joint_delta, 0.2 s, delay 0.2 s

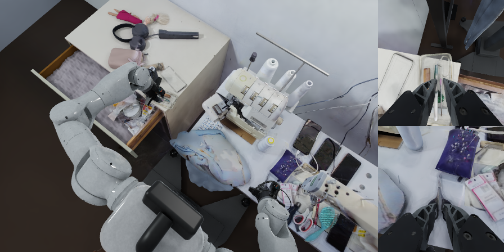R joints -108 -23 73 -129 86 38 -42, 327 -247 11, 47 8 -88, 16 -99 0, 17. L joints 74 -24 -58 -77 1 4 -60, 394 401 -37, 20 -27 -94, -96 -22 -14, 12. Camera 94 -16 1044, 24 19 -95, 62 -78 0

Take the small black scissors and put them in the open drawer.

R489519532475537500504483 L510525477480444514480498
